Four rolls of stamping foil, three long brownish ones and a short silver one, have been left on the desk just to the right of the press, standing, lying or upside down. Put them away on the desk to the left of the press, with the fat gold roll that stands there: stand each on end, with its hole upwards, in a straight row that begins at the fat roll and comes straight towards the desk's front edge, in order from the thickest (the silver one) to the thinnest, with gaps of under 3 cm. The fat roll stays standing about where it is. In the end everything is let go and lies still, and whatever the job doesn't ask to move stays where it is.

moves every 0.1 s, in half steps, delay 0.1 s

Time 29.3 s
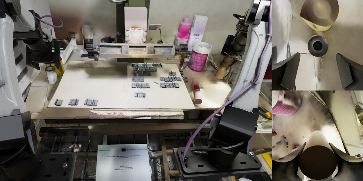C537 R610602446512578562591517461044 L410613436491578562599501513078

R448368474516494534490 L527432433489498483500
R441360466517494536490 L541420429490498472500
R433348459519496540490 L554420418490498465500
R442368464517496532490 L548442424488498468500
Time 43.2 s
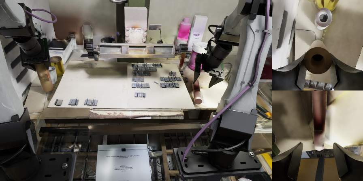C537 R577616419490592538597517484066 L411604418484577562596498527043

R494532465484498500500 L497498514505502507490
R494532465484498500500 L495498513505502507490
R493530467484498500500 L496500511503502506490
R494530465484498500500 L497500510502502505490
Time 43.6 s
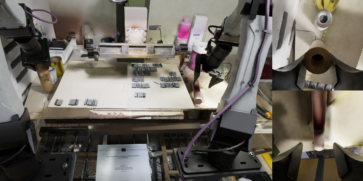C537 R577617419491592537597516484066 L411604419484577562596498527043

R493526467486498501500 L498502508
R493518471488498500500 L499502506
R494508481491500500500 L497500505
R497502489 L498496504
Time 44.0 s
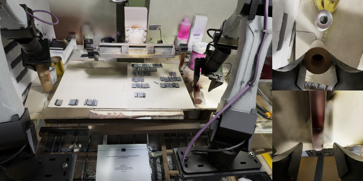C537 R577620416491594534598515484066 L411605419483576562597500526043

R498502492 L498496504
R498500495 L498496504
hold
hold
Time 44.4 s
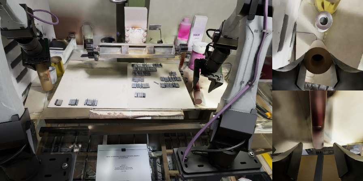C537 R576620415491594531598515484066 L411604420483576563597500526043

hold
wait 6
R498516508 L499508511
R496534516 L495516522
R495550518 L496520525
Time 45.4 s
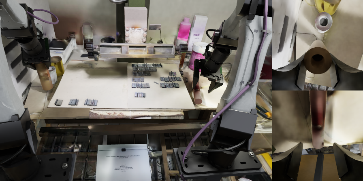C537 R576621414490595530598515484066 L410605421483576563597500526043

R497556523 L496520520
R503542529510500499500 L498514512
R506532531513500498500 L499510511
R505516528513500498500 L500502509
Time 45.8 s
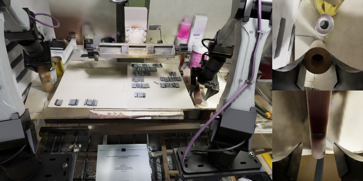C537 R574630414489596526598515484066 L410609423483577562597500526043

R504508523510502499500 L500502504
R502502517507502499500 L501502503
R502502517507500499500
R502502517507500499500
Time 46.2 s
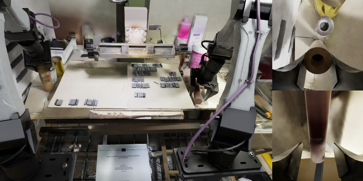C537 R575631414490596527598515484065 L410609424483576563597500526043

R502502517507500499500
R502502517507500499500
R502502517507500499500
R503502515507500499460 L503500499500500500540
R503502515507500499460 L503502499500500500540
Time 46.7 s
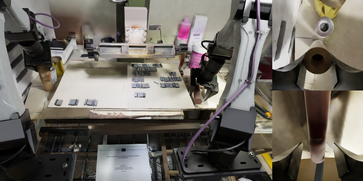C537 R575632415490595528598515484057 L409609424483576563597500526045

R501502507503500499460 L503502499500500500537
R500498500500500500469 L503504495498500499505
R500498500500500500469 L504506493
R500498500500500500469 L502506492
